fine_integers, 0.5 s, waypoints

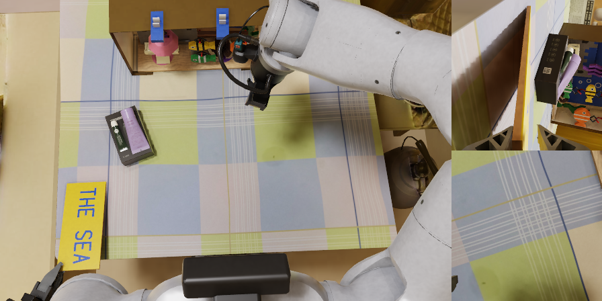R 416 -69 254, 6 15 -99, 95 -33 0, 81. L 71 378 61, 88 -37 -29, 31 0 95, 13. Camera 91 11 1116, 22 -1 -98, -5 -100 0
41629,-6941,25394,-24794,-17669,-2021,8134,7054,37795,6050,15404,11565,7198,1339

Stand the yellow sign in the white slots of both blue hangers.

41644,-6925,25411,-24794,-17667,-2023,8216,7053,37766,7185,15411,11561,7197,0
